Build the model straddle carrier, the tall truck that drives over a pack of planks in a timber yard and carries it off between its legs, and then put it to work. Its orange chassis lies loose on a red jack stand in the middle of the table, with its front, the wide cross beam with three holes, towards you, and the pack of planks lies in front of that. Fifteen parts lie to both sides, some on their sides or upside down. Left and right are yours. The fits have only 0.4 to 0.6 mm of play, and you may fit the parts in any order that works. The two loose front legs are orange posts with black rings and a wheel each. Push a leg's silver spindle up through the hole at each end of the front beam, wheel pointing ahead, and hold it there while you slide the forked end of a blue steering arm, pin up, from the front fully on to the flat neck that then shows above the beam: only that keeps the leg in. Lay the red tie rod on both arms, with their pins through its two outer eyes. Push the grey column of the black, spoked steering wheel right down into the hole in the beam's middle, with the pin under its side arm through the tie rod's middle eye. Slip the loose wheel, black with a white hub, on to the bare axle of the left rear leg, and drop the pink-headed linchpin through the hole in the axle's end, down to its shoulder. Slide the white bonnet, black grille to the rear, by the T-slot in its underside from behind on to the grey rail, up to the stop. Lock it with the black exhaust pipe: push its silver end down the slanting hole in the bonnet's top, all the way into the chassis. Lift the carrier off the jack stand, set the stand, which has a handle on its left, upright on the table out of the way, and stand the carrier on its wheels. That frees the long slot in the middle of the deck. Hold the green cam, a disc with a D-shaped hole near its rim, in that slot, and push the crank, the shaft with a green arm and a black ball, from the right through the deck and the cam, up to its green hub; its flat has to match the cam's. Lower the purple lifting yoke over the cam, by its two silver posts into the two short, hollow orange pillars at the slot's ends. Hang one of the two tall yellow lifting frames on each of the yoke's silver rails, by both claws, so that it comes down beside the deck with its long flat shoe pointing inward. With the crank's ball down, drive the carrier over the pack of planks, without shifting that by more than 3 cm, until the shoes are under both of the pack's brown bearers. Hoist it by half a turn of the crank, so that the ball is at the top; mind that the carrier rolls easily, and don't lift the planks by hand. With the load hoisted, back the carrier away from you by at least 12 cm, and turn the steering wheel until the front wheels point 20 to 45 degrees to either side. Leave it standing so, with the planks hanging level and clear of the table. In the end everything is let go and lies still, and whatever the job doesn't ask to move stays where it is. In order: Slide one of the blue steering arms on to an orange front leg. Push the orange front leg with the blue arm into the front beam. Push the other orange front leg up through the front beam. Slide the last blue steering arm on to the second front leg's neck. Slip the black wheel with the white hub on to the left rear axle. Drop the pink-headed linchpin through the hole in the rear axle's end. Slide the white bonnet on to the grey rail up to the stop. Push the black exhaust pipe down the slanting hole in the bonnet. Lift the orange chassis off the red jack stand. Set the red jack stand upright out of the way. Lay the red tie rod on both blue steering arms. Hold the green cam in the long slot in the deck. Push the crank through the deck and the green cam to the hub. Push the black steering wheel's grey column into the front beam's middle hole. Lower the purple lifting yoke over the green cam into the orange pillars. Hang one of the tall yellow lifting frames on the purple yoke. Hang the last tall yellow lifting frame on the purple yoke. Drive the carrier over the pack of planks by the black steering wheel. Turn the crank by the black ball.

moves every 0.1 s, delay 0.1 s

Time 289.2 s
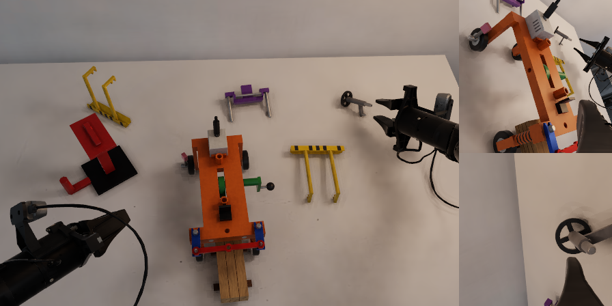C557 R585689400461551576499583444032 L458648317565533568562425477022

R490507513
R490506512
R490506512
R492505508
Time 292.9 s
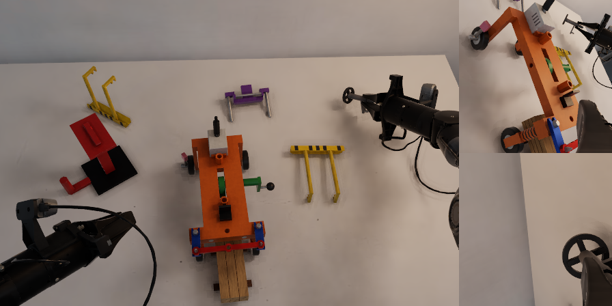C557 R579687407462552576495582442012 L460648316565539566569433472022

R485469482495503513490 L505498499505504512500
R481469478493503514490 L506497499506504514500
R474469475493501515490 L505497500507504515505
R469471472492500516490 L504497501508504515505
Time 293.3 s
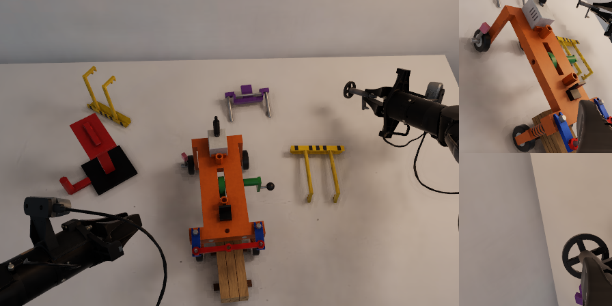C557 R576678402460552576483577439012 L462648316563544564575444465023

R467475471491499516490 L502497502508503514500
R466479470490498515490 L501496502509502514500
R466481470490497515490 L500495502510502514500
R466483469490497514490 L500494503510502514500
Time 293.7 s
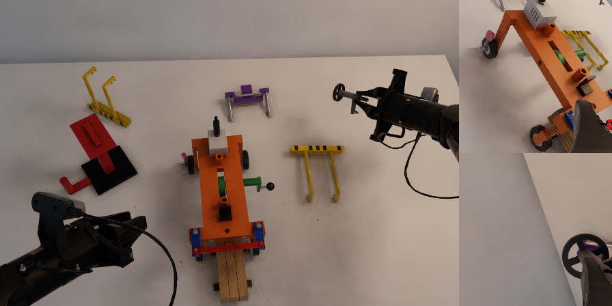C557 R566671393452552571473568432012 L464648316558548565581459458027

R465484468490497514490 L499494504510501514507
R465485467489497514490 L498493504511501513507
R465486467489496514490 L498493505511500513500
R465487466488496513490 L497492505512500512500
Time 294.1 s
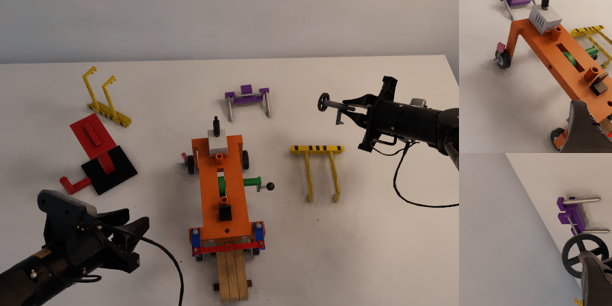C557 R556667383444553563467556424012 L464647316553550569585475453033

R465487466488496513490 L496493505512500512500
R464488465488497513490 L496493506513499512500
R464488465487497513490 L496494505513499512506
R465489464487497512490 L495495505513499512506
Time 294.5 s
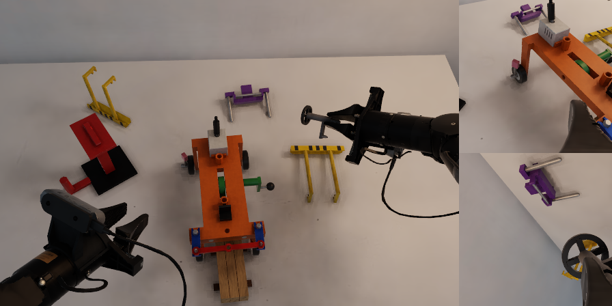C557 R546664372436553555464542417012 L463646317547547575586493450034

R465488464487497512490 L494495505513499511500
R466488464487497512490 L494495505513499511500
R466489464486498512490 L495494505513499510500
R466489464486498512490 L495494505513499510500
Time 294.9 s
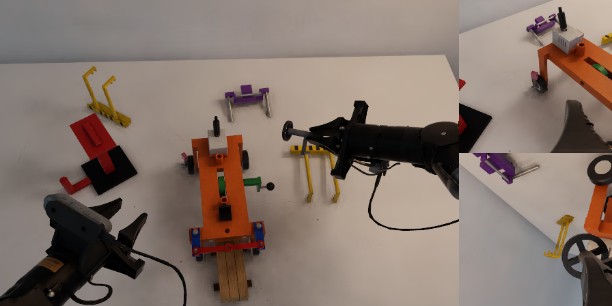C557 R536661361429553546463527411012 L462645318541543580586510450038

R466489464486498512490 L495494505514499510507
R466488464486498512490 L496493505514500510507
R466487464486498513490 L496493505515500510500
R466486464486499513490 L496494504515500510500
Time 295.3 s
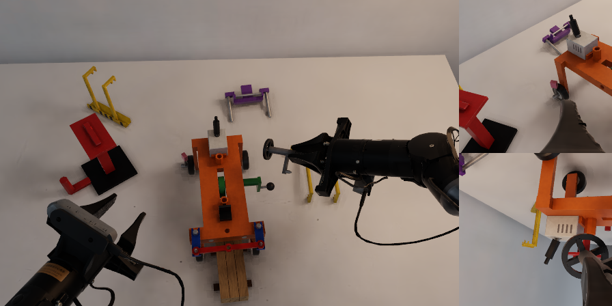C557 R526659350423552537463511408012 L460644319537536586584526453044

R466486464486499513490 L496495503515500510500
R466485464485498513490 L497495502515500511500
R476488475489499510490 L498494502511500508500
R477488475489499510490 L499494502511500508506
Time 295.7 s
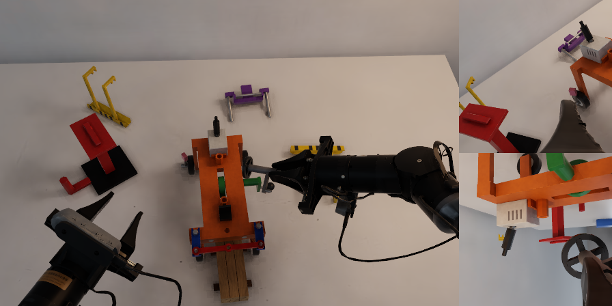C557 R516657339418549529464496407012 L459645320534528590580541457044

R475488471488498511490 L499495501511501508506
R471486466486498512490 L499496501513501509500
R469485462485497512490 L500497500513502509500
R469484461484496512490 L501497499514503510500
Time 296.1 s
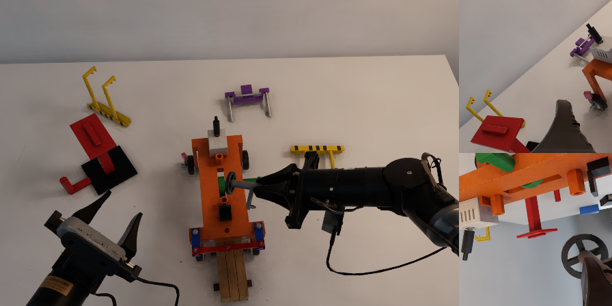C557 R509655330414545523467483407012 L458644320532522592575553461049

R471485462484496512490 L502497499514503510500
R472485461484496512490 L504498498513504510506
R473484460484495512490 L505499498513504511506
R475484462484495512490 L506500497512505510500
